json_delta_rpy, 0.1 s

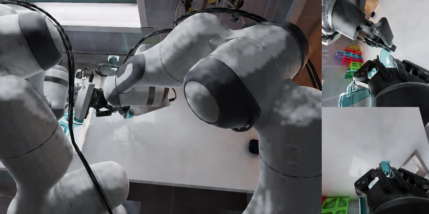R 390 222 256, -10 35 -93, -56 75 34, 23. L 426 246 267, 14 -83 -53, -63 34 -70, 42. Camera -106 -12 1117, 53 11 -84, 10 -99 -6

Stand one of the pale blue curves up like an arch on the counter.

{"right": {"position": {"x": 0.4, "y": 0.1, "z": 0.1}, "grip": 0.00}, "left": {"position": {"x": 0.5, "y": 0.0, "z": -0.4}, "rotation": {"roll": 0.0, "pitch": 0.0, "yaw": -0.2}, "grip": 0.61}}
